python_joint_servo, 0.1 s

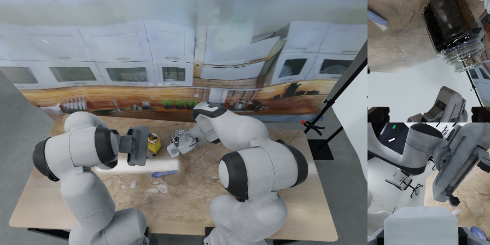R joints -58 6 67 -143 63 103 -48, 358 12 259, -38 86 -36, 69 0 -72, 53. L joints 14 17 -2 -142 -74 93 43, 407 115 193, -1 -99 -14, 94 -6 33, 78. Camera -117 -39 1191, 56 0 -83, 0 -100 0
right.servo_j([-1.014, 0.096, 1.178, -2.489, 1.103, 1.792, -0.840])
right.gripper.move(0.053)
left.servo_j([0.250, 0.289, -0.026, -2.473, -1.290, 1.625, 0.758])
left.gripper.move(0.078)

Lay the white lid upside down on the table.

right.servo_j([-1.009, 0.333, 1.071, -2.562, 1.120, 1.830, -0.884])
right.gripper.move(0.012)
left.servo_j([0.254, 0.144, -0.045, -2.706, -1.462, 1.643, 0.938])
